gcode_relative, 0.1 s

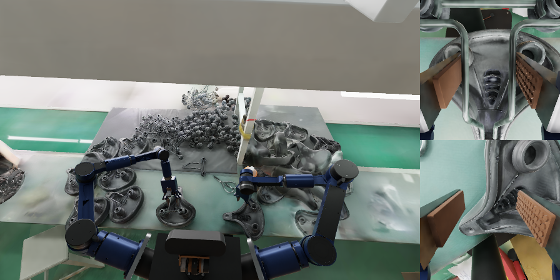R 298 -239 136, -8 -11 -99, -59 -79 13, 54. L 265 183 136, -54 -14 -83, -7 99 -13, 48. Camera -78 -25 1224, 62 1 -79, 4 -100 3

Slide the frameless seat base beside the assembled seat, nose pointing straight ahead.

T1 G91 G1 X-1.8 Y-2.2 Z-11.7 A-0.1 B-0.1 C-0.4 S46.0
T2 G91 G1 X-0.4 Y0.1 Z-5.4 A0.4 B0.7 C0.1 S3.2
